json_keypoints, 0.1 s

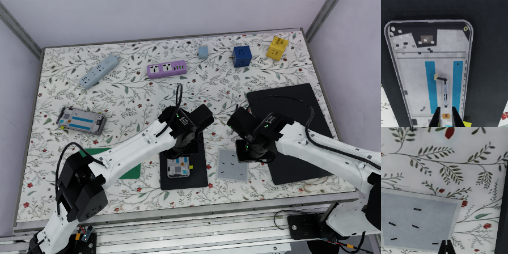R 227 -197 51, -1 0 -100, 0 -100 0, 2. L 263 19 40, -1 1 -100, -2 -100 -1, 12. Camera 62 1 790, 36 -2 -93, -8 -100 0
{"right": {"points": [227.4, -196.7, 171.1, 226.6, -185.7, 51.1, 226.6, -207.7, 51.1]}, "left": {"points": [263.2, 17.4, 160.4, 262.2, 2.9, 40.2, 262.8, 34.9, 40.6]}}

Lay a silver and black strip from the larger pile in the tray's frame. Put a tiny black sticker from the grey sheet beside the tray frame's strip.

{"right": {"points": [233.3, -168.7, 174.9, 232.3, -158.1, 54.9, 232.4, -179.4, 54.9]}, "left": {"points": [283.1, 64.6, 179.0, 286.2, 29.7, 58.6, 278.3, 102.1, 59.4]}}
